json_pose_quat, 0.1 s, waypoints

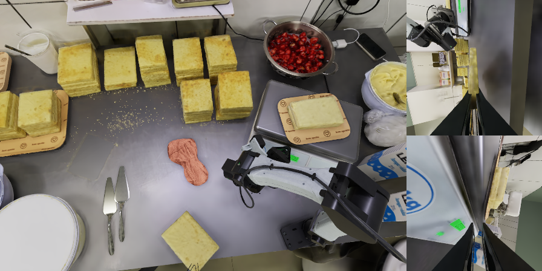R 257 -325 118, 37 -86 -35, 21 -29 93, 16. L 31 56 72, 84 -50 -23, -22 8 -97, 8. Camera 142 4 798, 34 -13 -93, -31 -95 1
{"right": {"position": [0.257, -0.325, 0.118], "rotation": [0.562, 0.799, 0.196, 0.092], "gripper": 0.016}, "left": {"position": [0.031, 0.056, 0.072], "rotation": [0.294, -0.402, 0.674, -0.546], "gripper": 0.008}}

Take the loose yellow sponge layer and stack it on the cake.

{"right": {"position": [0.260, -0.315, 0.178], "rotation": [0.561, 0.791, 0.219, 0.108], "gripper": 0.017}, "left": {"position": [0.038, 0.048, 0.094], "rotation": [0.301, -0.376, 0.665, -0.570], "gripper": 0.002}}
